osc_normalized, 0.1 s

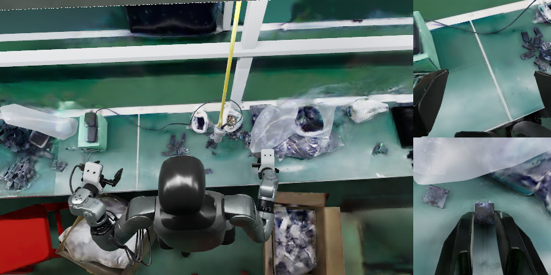R 213 -284 11, 66 -2 -75, -3 -100 1, 17. L 153 286 196, 77 -28 -57, -33 -94 2, 82. Camera -46 -40 1170, 30 -1 -96, -2 -100 1

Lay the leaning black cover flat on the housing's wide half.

[0.002, 0.000, 0.001, 0.000, 0.000, 0.000, 0.75, 0.000, 0.000, 0.000, 0.000, 0.000, 0.000, -1.00]
